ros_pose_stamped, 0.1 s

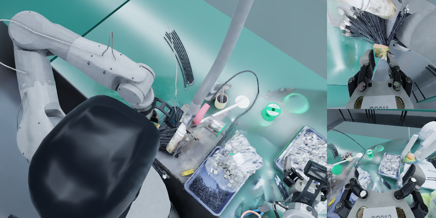R 453 -346 261, 93 24 -29, 25 -97 -1, 126. L 263 123 147, -3 -17 -99, -94 -33 8, 33. Camera 17 -169 1094, 31 28 -91, 67 -74 0
right_pose: {position: {x: 0.4529, y: -0.3463, z: 0.2612}, orientation: {x: -0.796, y: -0.097, z: -0.593, w: 0.077}}
right_gripper: {position: 0.1262}
left_pose: {position: {x: 0.2633, y: 0.1226, z: 0.1466}, orientation: {x: 0.814, y: -0.574, z: 0.036, w: 0.076}}
left_gripper: {position: 0.0327}

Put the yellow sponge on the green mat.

left_pose: {position: {x: 0.2808, y: 0.1462, z: 0.1335}, orientation: {x: 0.821, y: -0.568, z: 0.020, w: 0.057}}
left_gripper: {position: 0.0287}
